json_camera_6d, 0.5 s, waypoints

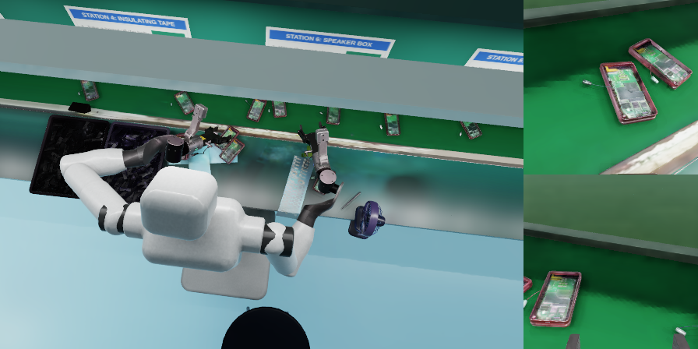R 197 -190 1311, -15 -86 49, 99 -16 3, 71. L -165 -171 1358, 58 -34 74, 78 49 -38, 69. Camera 1336, -1 -23 -97
{"right": {"position": [0.197, -0.190, 1.311], "rotation": [-0.054, -0.492, -0.869, 0.987, -0.157, 0.027], "gripper": 0.071}, "left": {"position": [-0.165, -0.171, 1.358], "rotation": [0.236, -0.802, -0.549, 0.781, 0.493, -0.384], "gripper": 0.069}}

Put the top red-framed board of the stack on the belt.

{"right": {"position": [0.197, -0.190, 1.311], "rotation": [-0.054, -0.492, -0.869, 0.987, -0.157, 0.027], "gripper": 0.071}, "left": {"position": [-0.164, -0.155, 1.360], "rotation": [0.238, -0.809, -0.537, 0.754, 0.503, -0.423], "gripper": 0.070}}
